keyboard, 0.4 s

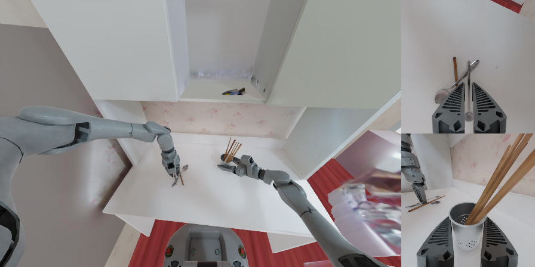R 157 643 491, -68 37 63, 68 0 73, 100. L -180 684 419, 0 100 0, -95 0 -31, 23. Base. Camera 699, -1 62 78, 100 1 0

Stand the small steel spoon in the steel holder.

R> x5 L> r1 w1 x23
